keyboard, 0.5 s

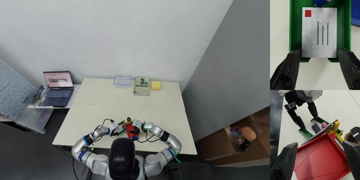R -52 856 306, -85 50 18, 21 0 98, 60. L -179 950 312, 44 84 32, 57 1 -82, 49. Camera 1021, -2 79 62, 100 2 0

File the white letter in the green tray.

R> x1 L> a1 f3 x42
